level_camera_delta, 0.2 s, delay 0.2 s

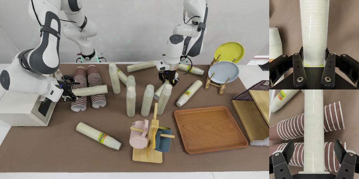R -310 641 459, 43 79 45, 17 41 -89, 76. L 238 721 567, 6 99 -9, -77 10 63, 49. Camera 797, 2 81 59, 100 -2 0

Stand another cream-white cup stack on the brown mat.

R500500500500500500500 L446416482470559454460
